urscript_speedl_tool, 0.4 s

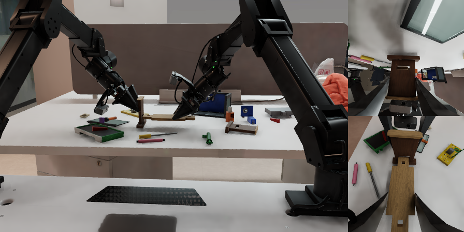R 7 218 945, -71 70 4, 6 0 100, 55. L -116 196 954, 71 71 -4, 5 1 100, 55. Camera 264, 0 23 97, 100 0 0

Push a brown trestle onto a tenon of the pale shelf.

speedl(in_tool([0.000, -0.001, 0.000, 0.00, 0.00, 0.00]), a=5) # right
rq_move(211) # right
speedl(in_tool([0.001, 0.004, -0.002, -0.01, -0.01, 0.00]), a=5) # left
rq_move(212) # left
